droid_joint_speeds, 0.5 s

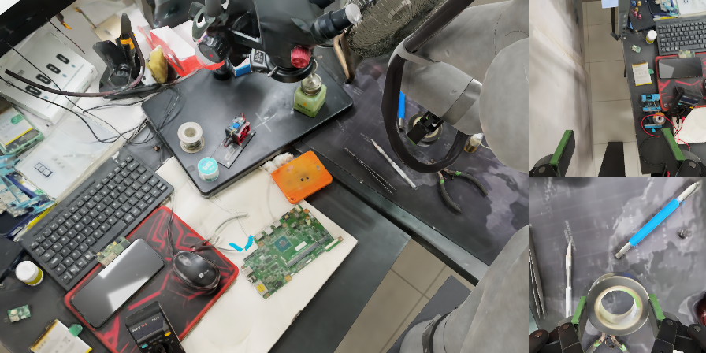R joints 13 7 -58 -153 39 161 -75, 293 -626 66, 17 -1 -98, -7 -100 0, 69. L joints -4 -62 -9 -160 -2 126 -7, 347 236 387, 47 3 -88, 0 -100 -3, 91. Camera 136 -3 958, 31 -32 -89, -72 -70 0

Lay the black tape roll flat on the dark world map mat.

[-0.43, 0.30, 0.32, 0.26, 0.36, -0.11, -0.20, 0.68, 0.00, 0.00, 0.00, 0.00, 0.00, 0.00, 0.00, 0.00]
